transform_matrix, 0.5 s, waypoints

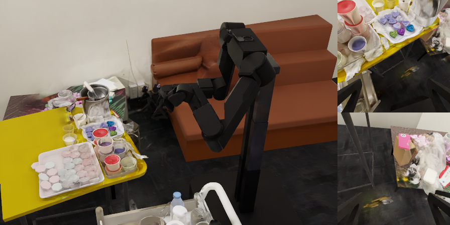R 602 -267 -58, 83 -9 -56, -2 -99 13, 99. L 558 129 170, 71 -19 -68, -26 -96 0, 99. Base. Camera 709 1663 1216, -11 -82 -56, -99 14 0
right matrix: 0.562 -0.018 0.827 0.602 0.094 -0.992 -0.086 -0.267 0.822 0.126 -0.555 -0.058; gripper: 0.099
left matrix: 0.656 -0.264 0.707 0.558 -0.179 -0.965 -0.193 0.129 0.733 0.000 -0.680 0.170; gripper: 0.099
base: 0.000 0.000 0.000

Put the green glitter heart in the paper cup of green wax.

right matrix: 0.558 -0.018 0.830 0.601 0.095 -0.992 -0.085 -0.268 0.825 0.127 -0.551 -0.058
left matrix: 0.655 -0.263 0.708 0.558 -0.177 -0.965 -0.194 0.129 0.735 0.001 -0.679 0.170
base: 0.025 -0.001 -0.019
